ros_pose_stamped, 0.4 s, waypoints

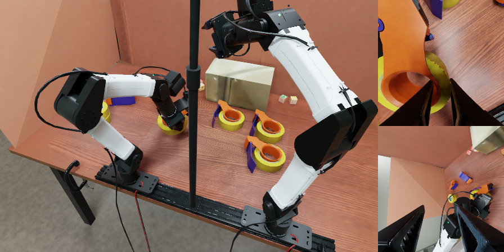R 259 63 464, 50 76 -41, -5 -45 -89, 57. L 237 162 112, 33 -17 -93, -61 -79 -7, 28. Camera -396 -123 733, 70 26 -67, 35 -94 0
right_pose: {position: {x: 0.2589, y: 0.0627, z: 0.4645}, orientation: {x: -0.824, y: 0.159, z: -0.207, w: 0.502}}
right_gripper: {position: 0.0568}
left_pose: {position: {x: 0.2372, y: 0.1622, z: 0.1119}, orientation: {x: 0.928, y: -0.323, z: 0.187, w: 0.027}}
left_gripper: {position: 0.0280}

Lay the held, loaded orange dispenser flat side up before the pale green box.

right_pose: {position: {x: 0.2622, y: 0.0613, z: 0.4562}, orientation: {x: -0.832, y: 0.164, z: -0.208, w: 0.488}}
right_gripper: {position: 0.0575}
left_pose: {position: {x: 0.2223, y: 0.1799, z: 0.0771}, orientation: {x: 0.934, y: -0.342, z: 0.098, w: 0.015}}
left_gripper: {position: 0.0000}
